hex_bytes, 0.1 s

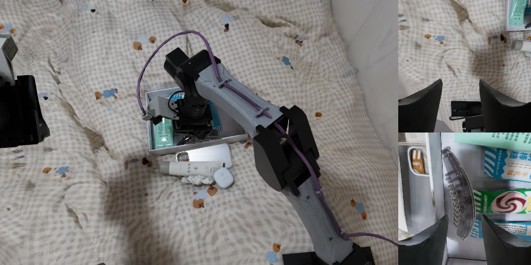R -14 772 302, -23 95 -23, -17 19 97, 41. L -295 470 187, -4 87 49, 100 1 7, 47. Camera 810, -2 93 36, 100 2 0

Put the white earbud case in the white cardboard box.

80D75F76479E80F91086980080080080080080077B
